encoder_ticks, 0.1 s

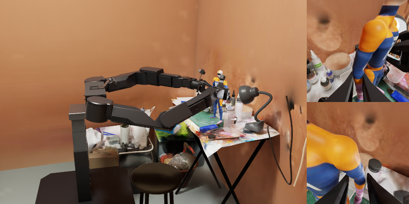R joints -79 11 31 -38 -45 26 37, 874 -97 189, 78 58 -24, 60 -80 2, 30. L joints 94 -16 -90 67 94 23 -14, 822 -5 190, 87 -46 -19, -46 -89 3, 13. Torso joints 221. Base. Camera 88 -1721 771, 19 92 -34, 98 -21 0
1145,2173,2402,1619,1540,2340,2470,30,3121,1866,1028,2805,3114,2313,1891,13,221,0,0,2048

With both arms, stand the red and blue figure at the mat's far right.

1172,2193,2391,1546,1521,2313,2512,32,3121,1866,1028,2805,3114,2313,1891,0,221,0,0,2048
